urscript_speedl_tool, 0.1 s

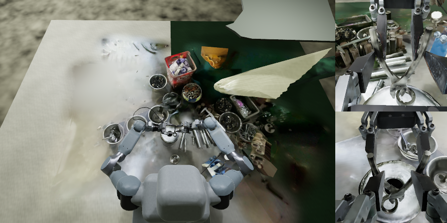R 84 1224 391, -85 53 1, 0 -2 100, 36. L 74 1224 391, 96 27 1, 1 1 -100, 62. Camera 1557, 1 91 41, 100 -1 0

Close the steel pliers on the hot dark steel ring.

speedl(in_tool([-0.008, 0.003, 0.010, 0.00, 0.00, 0.00]), a=5) # right
rq_move(114) # right
speedl(in_tool([-0.012, -0.004, 0.005, 0.00, 0.00, 0.00]), a=5) # left
rq_move(125) # left
